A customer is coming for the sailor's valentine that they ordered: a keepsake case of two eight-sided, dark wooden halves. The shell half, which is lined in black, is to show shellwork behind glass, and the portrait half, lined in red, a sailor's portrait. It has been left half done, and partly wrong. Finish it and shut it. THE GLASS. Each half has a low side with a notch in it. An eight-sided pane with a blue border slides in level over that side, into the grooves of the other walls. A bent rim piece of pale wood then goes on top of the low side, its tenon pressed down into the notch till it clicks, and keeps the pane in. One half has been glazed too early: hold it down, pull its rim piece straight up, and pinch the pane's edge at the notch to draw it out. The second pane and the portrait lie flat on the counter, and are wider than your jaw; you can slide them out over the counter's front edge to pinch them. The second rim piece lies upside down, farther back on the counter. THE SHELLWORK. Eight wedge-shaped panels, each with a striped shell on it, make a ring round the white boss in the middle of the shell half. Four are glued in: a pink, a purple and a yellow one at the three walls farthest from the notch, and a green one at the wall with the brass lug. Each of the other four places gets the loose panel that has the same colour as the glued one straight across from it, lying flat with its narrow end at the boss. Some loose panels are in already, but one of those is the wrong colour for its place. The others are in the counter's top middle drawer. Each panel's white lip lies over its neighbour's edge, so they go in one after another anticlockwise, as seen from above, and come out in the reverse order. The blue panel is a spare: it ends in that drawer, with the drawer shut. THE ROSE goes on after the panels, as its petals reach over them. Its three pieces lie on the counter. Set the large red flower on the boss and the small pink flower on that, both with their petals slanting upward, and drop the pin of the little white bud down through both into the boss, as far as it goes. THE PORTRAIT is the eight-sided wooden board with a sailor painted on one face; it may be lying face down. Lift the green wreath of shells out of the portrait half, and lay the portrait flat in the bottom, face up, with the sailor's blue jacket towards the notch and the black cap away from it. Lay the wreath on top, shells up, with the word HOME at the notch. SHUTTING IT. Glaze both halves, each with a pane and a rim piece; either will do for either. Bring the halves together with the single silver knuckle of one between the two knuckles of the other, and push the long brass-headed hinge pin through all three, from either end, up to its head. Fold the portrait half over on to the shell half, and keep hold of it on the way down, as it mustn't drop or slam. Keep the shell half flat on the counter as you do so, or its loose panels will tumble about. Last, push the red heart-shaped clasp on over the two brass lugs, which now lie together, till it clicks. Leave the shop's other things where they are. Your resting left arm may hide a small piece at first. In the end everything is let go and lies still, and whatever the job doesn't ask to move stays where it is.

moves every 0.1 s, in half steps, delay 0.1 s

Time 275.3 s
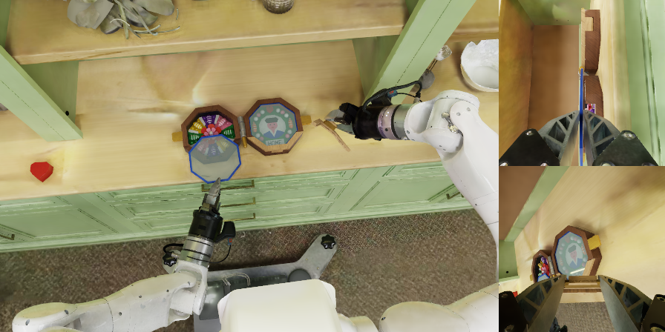C570 R549722362442573535571567479040e624671264 L479747335525500597499600500003e405696239

R498494504
R498494502
R498496502
hold
hold
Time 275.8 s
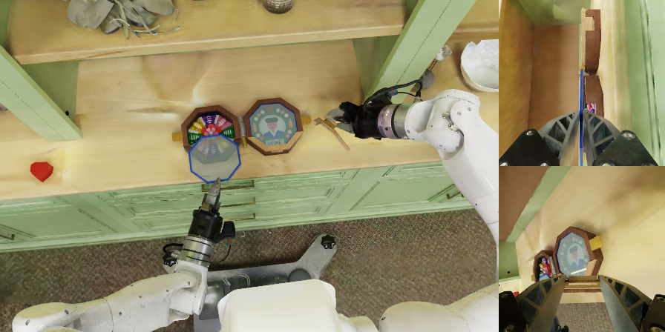C570 R548721362442573536571567479040e624671264 L479747335525500597499600500003e405696239

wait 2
L499504506
L497508510498502498497
L496506514
L494504515
L496504516
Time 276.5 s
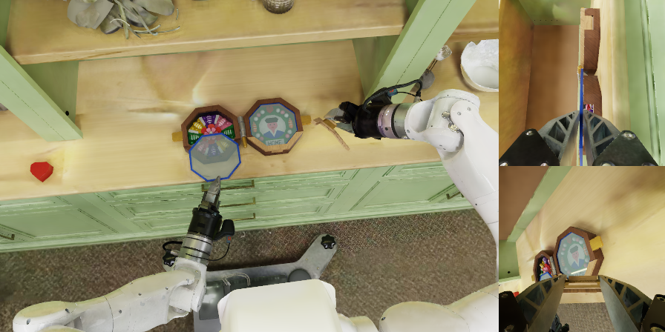C570 R548721362441573536571567479040e624671264 L478748337526500597501600500003e405696240

L498502516
L496502516
L496502516
L497502512
L497502512
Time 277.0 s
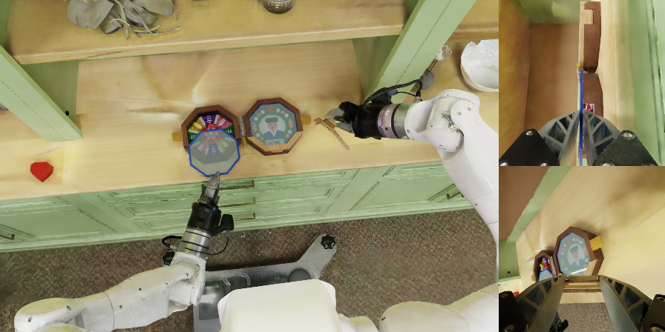C570 R548721362441573536571567479040e624671264 L478748340526500597501600500003e406696241

L496502516
L496502514
L497502506
hold
hold
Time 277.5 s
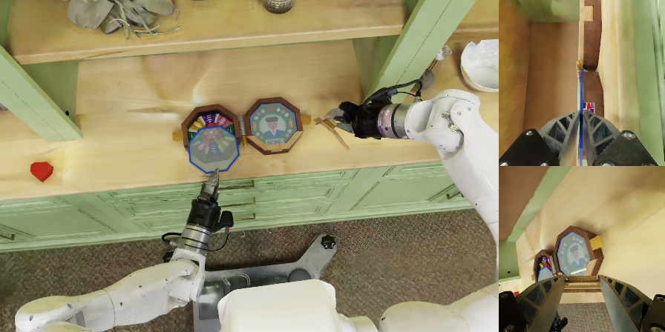C570 R548721362441573536571567479040e624671264 L477748342526500597500600500003e406696242

hold
L500502500500498500514
L500500500500500500510
L500500498500500500507
hold
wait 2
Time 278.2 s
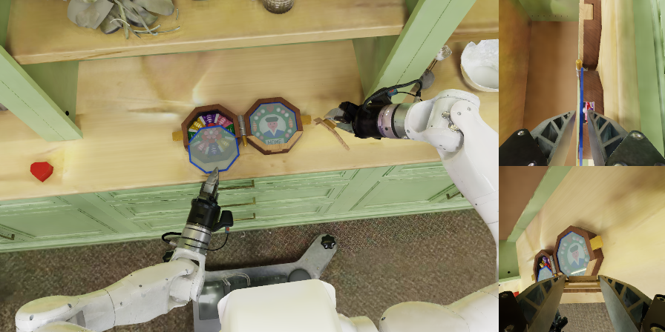C570 R548721362441573536571567479040e624671264 L477748342525500597500600500013e406696242

L503500488500502500500
L506500481
L505502476500504500500
L505500474500506500500
L502502484500504500487
L501502494500502500487
